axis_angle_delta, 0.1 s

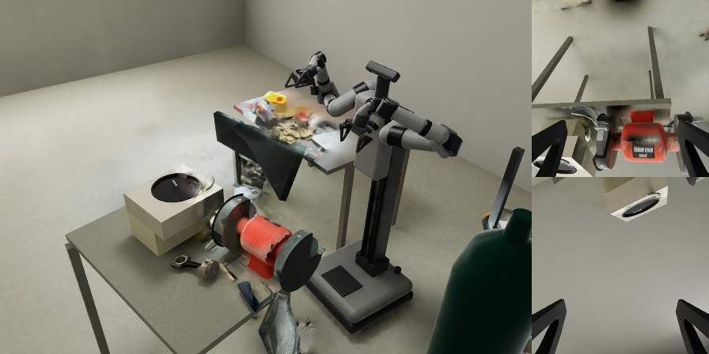R 334 -267 449, 93 7 -36, 7 93 35, 90. L 341 161 351, 32 -6 -95, -5 99 -9, 89. Base. Camera 1512 1367 1316, -44 -70 -56, -84 54 0

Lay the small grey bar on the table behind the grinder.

right gripper: 8.9
left position: 0.0 0.0 0.0; rotation: 0.16 -0.99 -0.02 0.1
base: 0.8 -0.1 0.0
